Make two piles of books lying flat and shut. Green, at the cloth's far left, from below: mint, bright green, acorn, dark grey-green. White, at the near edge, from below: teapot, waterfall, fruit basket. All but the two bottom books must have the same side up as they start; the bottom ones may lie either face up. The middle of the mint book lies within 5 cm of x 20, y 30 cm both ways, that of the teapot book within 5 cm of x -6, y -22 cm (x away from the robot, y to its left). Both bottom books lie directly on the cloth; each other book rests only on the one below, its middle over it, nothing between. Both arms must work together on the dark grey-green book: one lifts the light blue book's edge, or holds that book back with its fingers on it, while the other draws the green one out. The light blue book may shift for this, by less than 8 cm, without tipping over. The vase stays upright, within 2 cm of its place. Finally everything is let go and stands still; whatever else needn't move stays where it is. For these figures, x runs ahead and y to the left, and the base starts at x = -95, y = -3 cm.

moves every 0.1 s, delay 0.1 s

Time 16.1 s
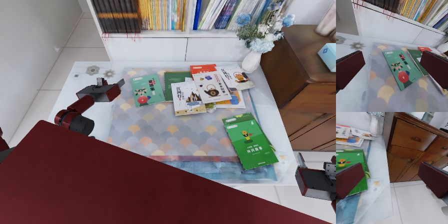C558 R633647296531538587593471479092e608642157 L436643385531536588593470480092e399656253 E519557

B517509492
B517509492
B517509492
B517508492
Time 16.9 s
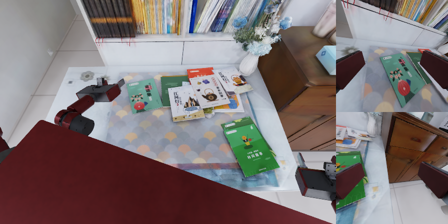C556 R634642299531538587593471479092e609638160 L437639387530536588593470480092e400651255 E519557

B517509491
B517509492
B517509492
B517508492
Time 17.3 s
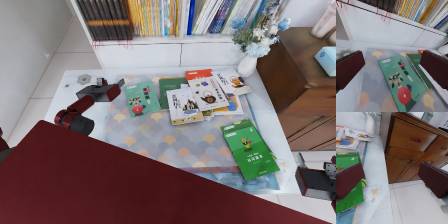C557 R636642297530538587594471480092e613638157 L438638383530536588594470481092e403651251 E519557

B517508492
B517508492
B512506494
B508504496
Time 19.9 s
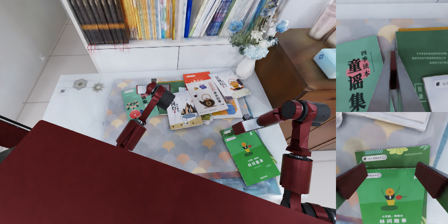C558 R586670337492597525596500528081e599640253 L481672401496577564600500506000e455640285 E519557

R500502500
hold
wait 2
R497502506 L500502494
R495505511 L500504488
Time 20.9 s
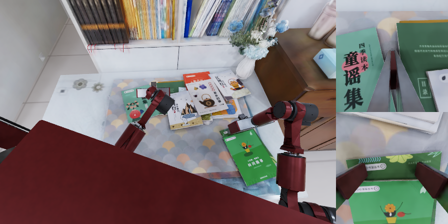C558 R584676341492596525596500528081e598641253 L480676397496577564600500507000e453641281 E519557

R510503476500504500500 L496501480
R513500468500505500500 L496501481
R515501464500505500500 L486501486
R515501464500506500500 L476501491
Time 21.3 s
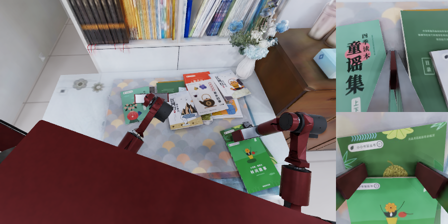C558 R588676330494596526597500523081e599645244 L478676390496577564600499507000e452643273 E519557

R514501464499506500500 L471501493
R512501465499505500500 L472501493
R509501473500504500500 L472500493
R506501481500503500500 L471501493
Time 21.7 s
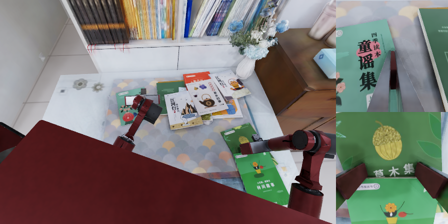C558 R594677316496596526599500514081e601649233 L467675387496576564600500507000e447645269 E519557

R503494491 L477501494
R501487498 L482501495
R501476499 L492493498
R501469498 L499485500
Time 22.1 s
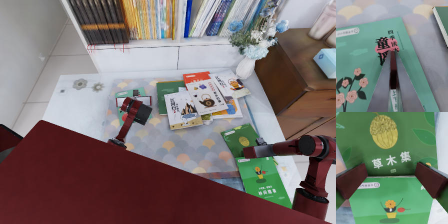C558 R595673312497597526599500513081e602649230 L458675384496577564600500507000e442647267 E519557

R503477493505503502500 L500473501500501500514
R506486487510506504500 L498464501500501500505
R511494472517509507489 L479471500503503499504
R516496461523512509489 L462479500506506499508
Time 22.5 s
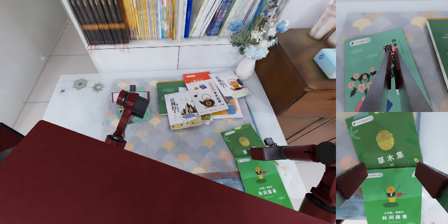C558 R597664308494593537600503507078e601649223 L456664385497576565600500505007e442647269 E519557

R518498452524514510489 L444484498507508499516
R518497450525514510491 L435483498508509499514
R517499453523513509490 L430483497509509499518
R515501456521512509492 L431482497509510499515
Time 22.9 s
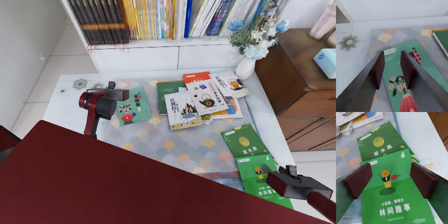C558 R605662290493571570598518491062e594646174 L433656384507569572600497493031e419651267 E519557

R511501465512509513495 L430482497509510500518
R507504470502506516500 L430484497508509500515
R510501474498504521500 L437485497507508500515
R510502471496504528500 L445486497506508500511
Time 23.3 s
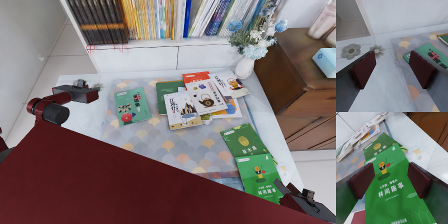C558 R609662277489558581590540483056e591630145 L403649383518558579598498479059e380648259 E519557

R511501470495504530495 L462491497504506500506
R510502470495503530495 L479495498502503500500
R511502471495503530495 L490498499
R510502472495504530500 L498500499
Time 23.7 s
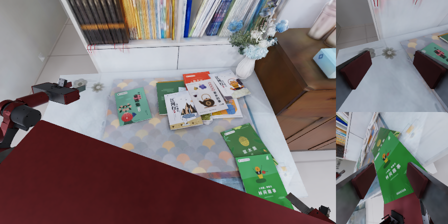C558 R614663264468554578563574475051e600625139 L389645382524553581596499472069e359637251 E519557

R509504476496504528500
R507505481496503525500
R505506487498502518500
R505507490500501512500
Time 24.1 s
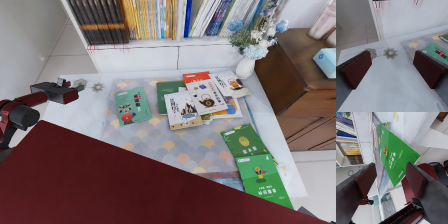C558 R617665255452543576528590467049e605623138 L388645382524553581596500472069e358637251 E519557

R503518492505500508500
R502530494509500506500
R501526498507501505500
R501517500504501504500
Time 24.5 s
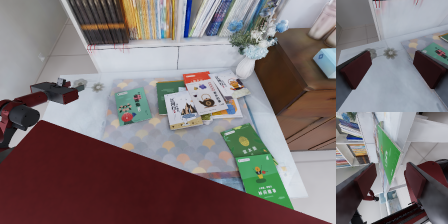C558 R619674251448532579518595474049e603627141 L388645382524553581596500472069e358637251 E519557

R500508500502500502500
hold
hold
hold
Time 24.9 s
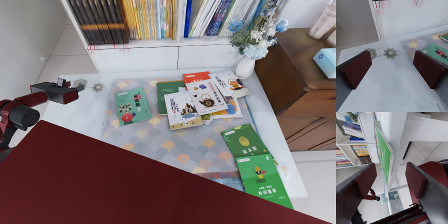C558 R619677251448528580515596476049e603629144 L388645382524553581596500472069e359637251 E519557

L507501500
L514503499499499500500
L530506499497496500489
L545509499495494501489
L558510499494493500484
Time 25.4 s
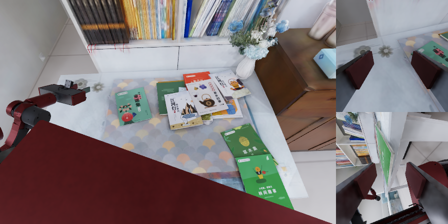C558 R619677251448528580515596476049e603629144 L398648381520557580597500476061e371643254 E519557

L567512498494493499487
L567511498494492500484
L569512498493492500487
L570512498493492500483
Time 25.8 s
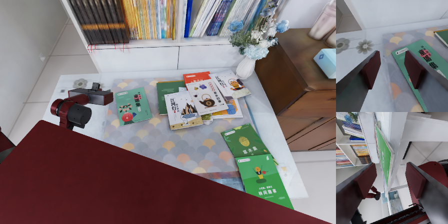C558 R619677251448528580515596476049e603629144 L425654380511565575599499487038e408652262 E519557

L569512497493492500486
L569512497493492500484
L568511498493493501487
L559511498494494501490
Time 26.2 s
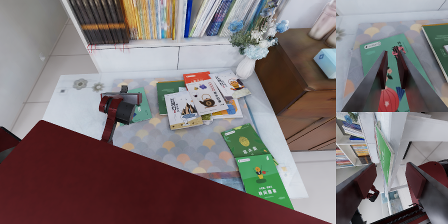C558 R619677251448528580515596476049e603629144 L454660379501573569600499499014e440648263 E519557

L551511499495494500493
L535514502497496500495
L522519505
L510519505
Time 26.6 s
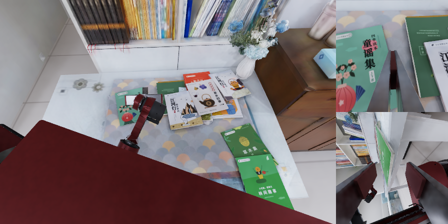C558 R619677251448528580515596476049e603629144 L474666380497577564600499506000e454642264 E519557

L504516505
L501509503
hold
hold
